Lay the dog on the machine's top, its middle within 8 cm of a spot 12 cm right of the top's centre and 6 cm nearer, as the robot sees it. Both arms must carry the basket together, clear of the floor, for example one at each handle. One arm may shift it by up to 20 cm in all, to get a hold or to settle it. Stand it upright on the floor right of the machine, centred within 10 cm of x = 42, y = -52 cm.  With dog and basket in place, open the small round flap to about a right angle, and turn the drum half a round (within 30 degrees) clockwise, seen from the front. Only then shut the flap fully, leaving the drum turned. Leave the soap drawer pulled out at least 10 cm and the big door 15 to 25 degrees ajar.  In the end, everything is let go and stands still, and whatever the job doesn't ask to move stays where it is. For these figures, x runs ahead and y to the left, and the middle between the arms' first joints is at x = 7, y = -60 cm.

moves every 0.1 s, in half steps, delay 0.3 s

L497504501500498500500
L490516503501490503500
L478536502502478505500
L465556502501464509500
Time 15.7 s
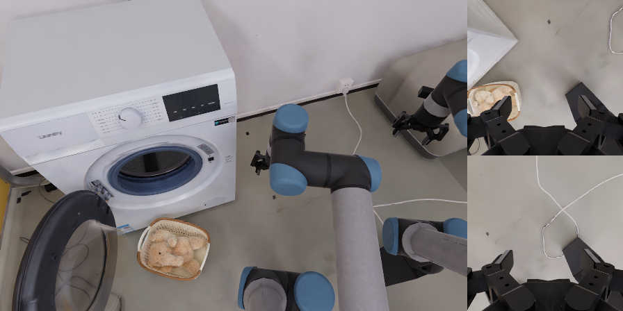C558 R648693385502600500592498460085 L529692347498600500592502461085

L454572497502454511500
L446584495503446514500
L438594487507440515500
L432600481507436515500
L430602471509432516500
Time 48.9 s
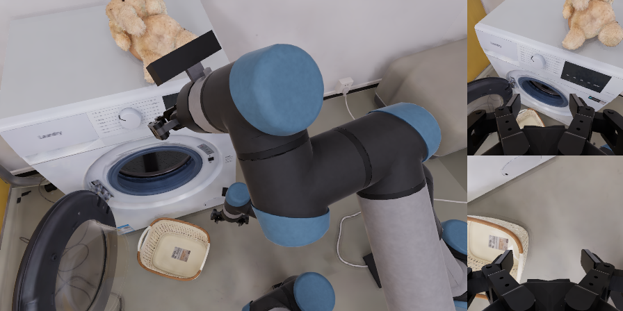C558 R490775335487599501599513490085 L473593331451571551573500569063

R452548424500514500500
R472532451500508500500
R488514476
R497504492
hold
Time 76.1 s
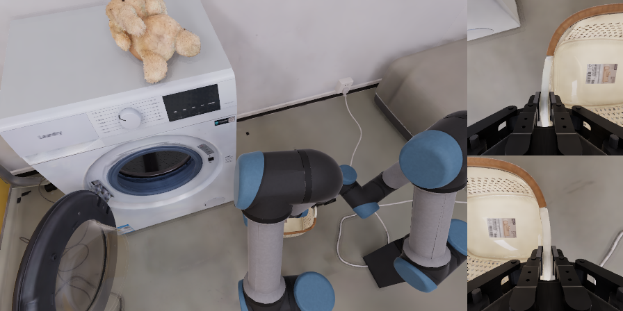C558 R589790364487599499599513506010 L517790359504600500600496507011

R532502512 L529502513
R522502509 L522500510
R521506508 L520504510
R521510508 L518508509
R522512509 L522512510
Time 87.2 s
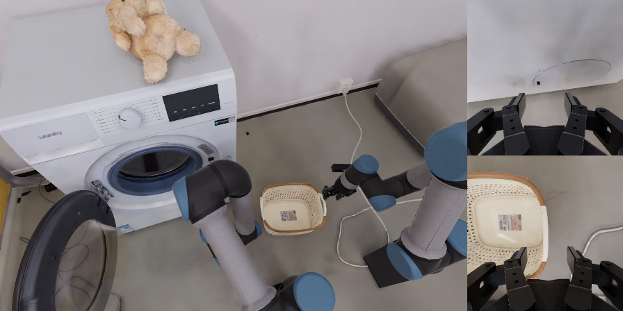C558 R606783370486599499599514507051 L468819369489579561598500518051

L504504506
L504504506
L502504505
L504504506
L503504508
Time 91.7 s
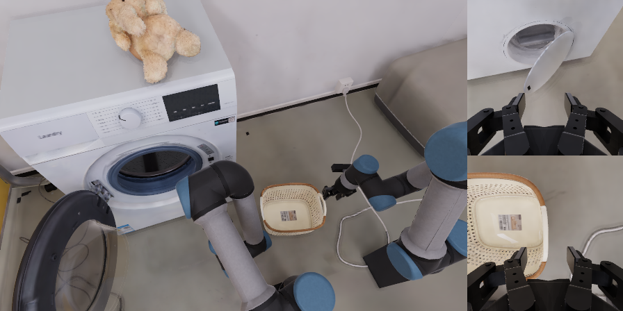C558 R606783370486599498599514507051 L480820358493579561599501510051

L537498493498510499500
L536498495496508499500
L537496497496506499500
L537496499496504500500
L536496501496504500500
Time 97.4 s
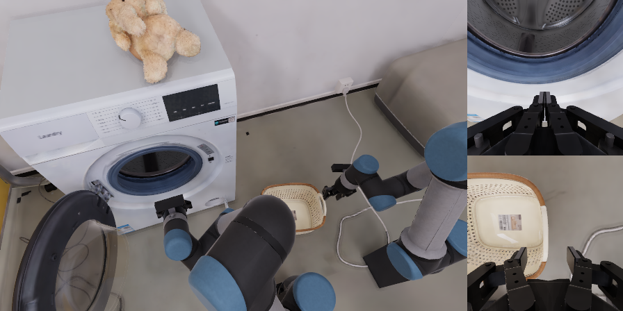C558 R606783370486599498599514507051 L442741352476563573595499532001

L464572679521504472499
L484556622514502480499
L498528557505502491499
L503508516
L503502503
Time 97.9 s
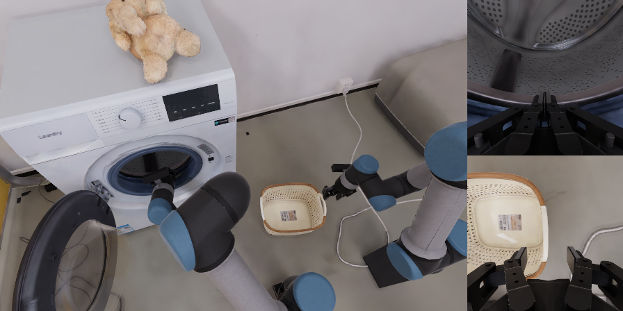C558 R606783370486599499599514507051 L430753390488554583593475529001

L503502503
L504502501
L504502501
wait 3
L501504498
L501506498
L503506497
L503506497
L503506497
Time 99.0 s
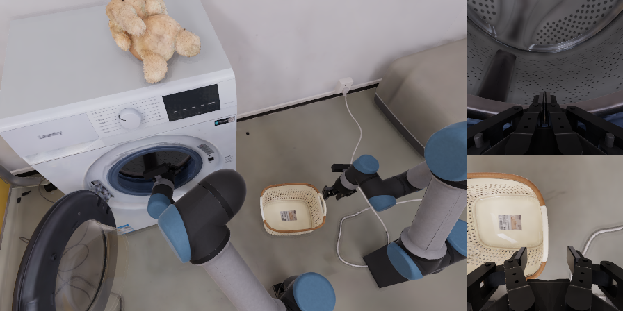C558 R606783370486599499599514507051 L430756394490553584592473528001

L501506498
L501504496
L501504496
L501506496
L501506496
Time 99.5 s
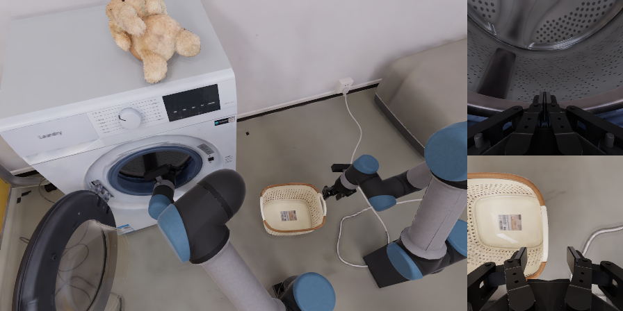C558 R606783370486599499599514507051 L430757394490553584592473528001

L501504496
L501504496
L501504496
L501504496
L501504496
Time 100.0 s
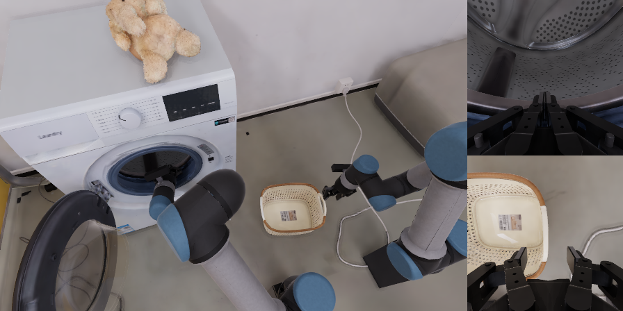C558 R606783370486599499599514507051 L430757394490553584592473528001

L501504498
L501504498
L501504496
L501504496
L501504498
L501504498
L501504498
L501504498
L501504498
L501506496
L501508496
L500508496
L496510494497500503499
L490510492495500507499
L485512490494500511499
L481512488492500514499
L477512487492500516499
L473512486490500520499
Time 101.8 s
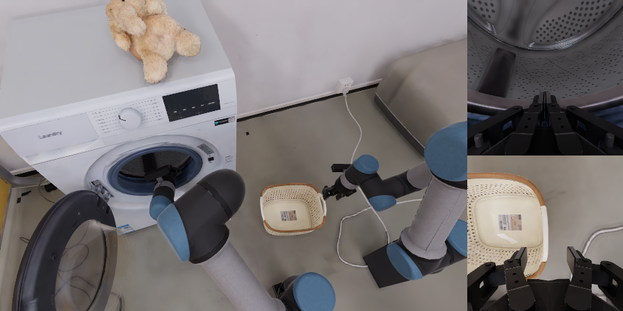C558 R606783370486599499599514507051 L430757393488553584593476528001

L471512485490498520499
L468510484490498522499
L468510484491498522499
L470508484491500522499
L470508484491500522499
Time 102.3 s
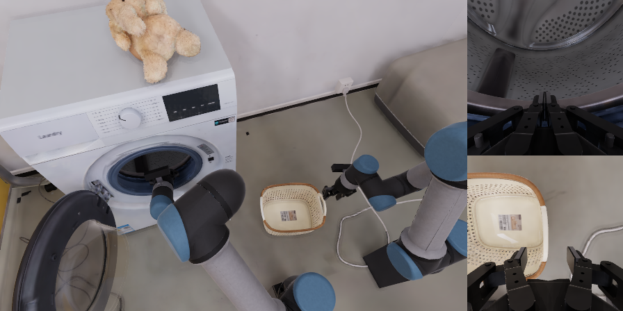C558 R606783370486599499599514507051 L424758392481555581596492528001

L468506484490498520499
L468506484490498522499
L466504483490498522499
L468502484490498522499
L468500484490498520499
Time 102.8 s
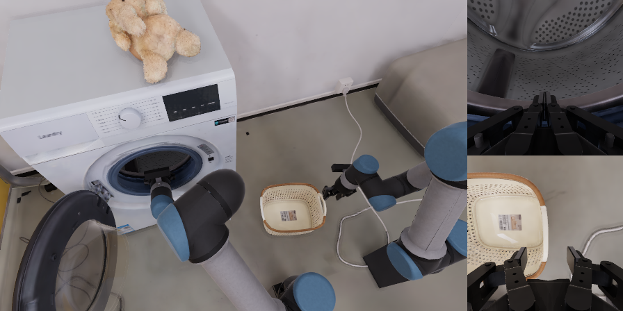C558 R606783370486599499599514507051 L418758390471555578595511528001

L468500484491498522499
L468498484491498522499
L468496484491498522499
L468496484490498522499
L470494484490498522499
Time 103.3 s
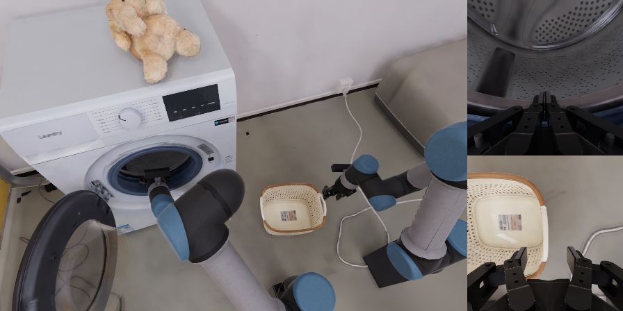C558 R606783370486599499599514507051 L412757387461554575592529527001

L470494484491498522499
L470492484491498522499
L470490484491498522499
L470490484490498522499
L471488485491498522499
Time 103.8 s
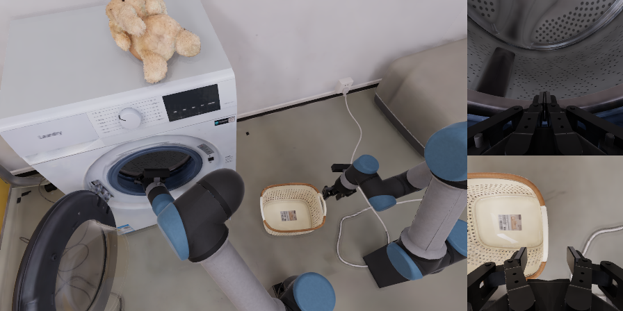C558 R606783370486599499599514507051 L406754386452550572585546525001

L471488485491498522499
L471486485491498522499
L471486487490498522499
L473484487491498522499
L473484486491498522499
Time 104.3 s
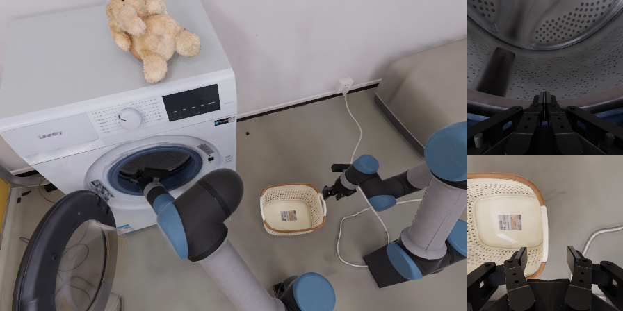C558 R606783370486599499599514507051 L401750384443545569575562522001

L475484486491498522499
L475482486489498524499
L475480486491498524499
L477480487491498522499
L477480487491498522499
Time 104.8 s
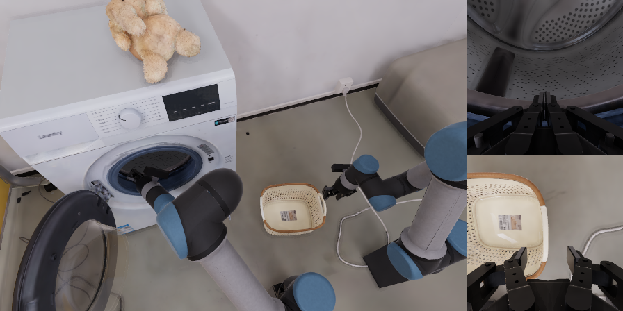C558 R606783370486599499599514507051 L396746382436538567563575518001

L477478487491498522499
L479476488491498522499
L479476488491496522499
L481476488491496522499
L481474488493496525499
